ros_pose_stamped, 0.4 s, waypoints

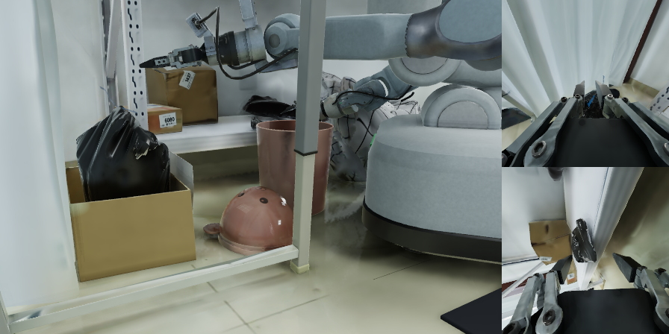R 334 -253 217, 91 -19 -38, -37 8 -93, 78. L 478 345 413, 93 33 -18, 34 -94 0, 20. Camera -10 1095 415, 32 -92 -24, -94 -33 0
right_pose: {position: {x: 0.3343, y: -0.2528, z: 0.2174}, orientation: {x: -0.522, y: 0.645, z: -0.434, w: 0.350}}
right_gripper: {position: 0.0781}
left_pose: {position: {x: 0.4782, y: 0.3452, z: 0.4132}, orientation: {x: -0.755, y: -0.134, z: -0.633, w: 0.109}}
left_gripper: {position: 0.0202}

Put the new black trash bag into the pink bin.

right_pose: {position: {x: 0.3669, y: -0.2558, z: 0.2121}, orientation: {x: -0.522, y: 0.644, z: -0.435, w: 0.351}}
right_gripper: {position: 0.0784}
left_pose: {position: {x: 0.4784, y: 0.3450, z: 0.4131}, orientation: {x: -0.755, y: -0.134, z: -0.633, w: 0.109}}
left_gripper: {position: 0.0197}
